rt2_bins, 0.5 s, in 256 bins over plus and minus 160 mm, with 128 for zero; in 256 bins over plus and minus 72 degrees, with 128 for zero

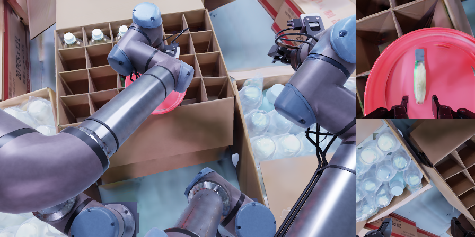R 412 -329 711, 43 -12 -90, 48 87 11, 88. L 526 64 485, 0 1 -100, -99 17 0, 38. Camera 36 -1 1291, 36 -2 -93, -3 -100 1

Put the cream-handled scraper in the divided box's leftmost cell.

0 172 71 64 143 136 60 0 128 128 115 128 128 128 254
